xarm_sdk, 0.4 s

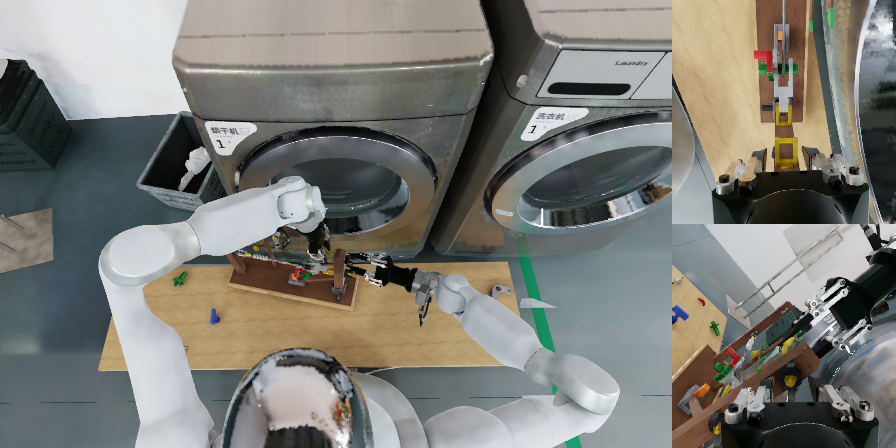R 486 -75 428, 40 91 -13, 58 -14 81, 38. L 502 -5 438, -6 -22 -97, 98 -19 -2, 40. Camera 41 -41 1491, 47 1 -88, -3 -100 -2
right.set_servo_cartesian([486.3, -74.8, 427.8, 99.0, -35.4, 150.7])
right.set_gripper_position(338)
left.set_servo_cartesian([501.8, -5.4, 437.6, -179.0, 13.1, 79.1])
left.set_gripper_position(348)

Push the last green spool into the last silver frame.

right.set_servo_cartesian([482.4, -111.3, 414.2, 106.8, -31.2, 146.8])
right.set_gripper_position(347)
left.set_servo_cartesian([505.5, 33.3, 449.0, -180.8, 13.3, 82.9])
left.set_gripper_position(352)
